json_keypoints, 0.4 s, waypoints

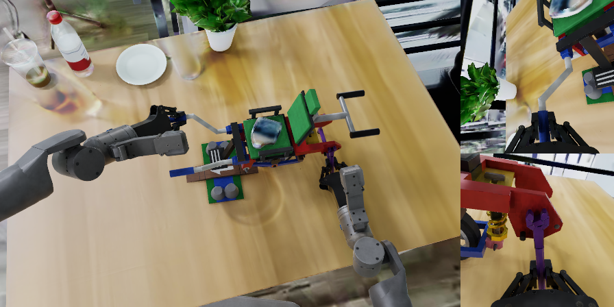R 512 -191 56, 95 21 -25, 26 -95 20, 10. L 524 175 189, 68 -55 -49, -67 -21 -71, 13. Camera 123 25 878, 43 4 -90, 10 -100 0
{"right": {"points": [398.4, -216.0, 85.4, 508.0, -177.0, 52.6, 515.8, -205.4, 58.5]}, "left": {"points": [441.9, 240.1, 247.2, 512.3, 171.2, 176.8, 534.9, 178.1, 200.5]}}

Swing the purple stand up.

{"right": {"points": [404.2, -234.0, 94.4, 518.8, -213.3, 64.0, 523.1, -228.7, 76.1]}, "left": {"points": [442.0, 240.3, 247.3, 516.9, 172.6, 181.6, 530.4, 176.7, 195.8]}}
